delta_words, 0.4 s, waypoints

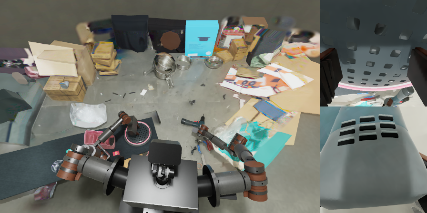R 425 1475 759, 26 78 57, 92 -2 -39, 61. L -170 1335 667, 34 94 0, 1 0 100, 56. Camera 1540, 2 82 57, 100 -2 0

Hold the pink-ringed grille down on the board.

R left 5 up 157 near 10 tipnear 16 tipleft 7 close 40 L right 0 close 1
